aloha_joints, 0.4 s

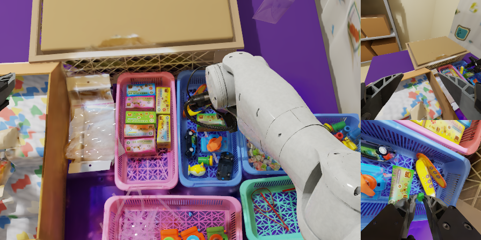R joints -39 -80 14 -38 -24 11 45, 548 -107 29, 29 5 -95, 92 27 30, 18. L joints 91 -82 -117 -116 26 52 -61, 462 309 288, 78 -21 -59, -24 -97 2, 79. Camera 95 -35 948, 41 2 -91, 5 -100 0
[1.588, -1.439, -2.034, -2.031, 0.456, 0.912, -1.059, 1.00, -0.679, -1.390, 0.247, -0.665, -0.415, 0.197, 0.784, 0.23]

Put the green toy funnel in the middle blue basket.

[1.588, -1.439, -2.034, -2.031, 0.456, 0.912, -1.059, 1.00, -0.675, -1.393, 0.246, -0.656, -0.419, 0.197, 0.786, 0.24]
